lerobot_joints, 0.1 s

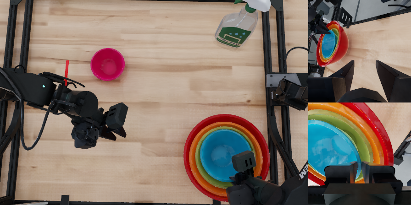R joints 66 103 76 -62 22 49, -270 -269 104, 15 35 -93, -94 -25 -24, 7. L joints -16 84 55 -12 13 66, -150 69 175, -42 -64 -64, -20 76 -62, 36. Camera -193 -28 929, 18 0 -98, 2 -100 1
{"right_j1.pos": 65.7, "right_j2.pos": 103.0, "right_j3.pos": 75.5, "right_j4.pos": -62.3, "right_j5.pos": 22.2, "right_j6.pos": 48.8, "right_grip.pos": 9, "left_j1.pos": -15.5, "left_j2.pos": 84.3, "left_j3.pos": 55.4, "left_j4.pos": -11.8, "left_j5.pos": 13.4, "left_j6.pos": 66.2, "left_grip.pos": 45}

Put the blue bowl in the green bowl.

{"right_j1.pos": 65.6, "right_j2.pos": 103.6, "right_j3.pos": 74.5, "right_j4.pos": -60.7, "right_j5.pos": 22.3, "right_j6.pos": 48.7, "right_grip.pos": 0, "left_j1.pos": -15.5, "left_j2.pos": 84.3, "left_j3.pos": 55.4, "left_j4.pos": -11.8, "left_j5.pos": 13.4, "left_j6.pos": 66.2, "left_grip.pos": 45}
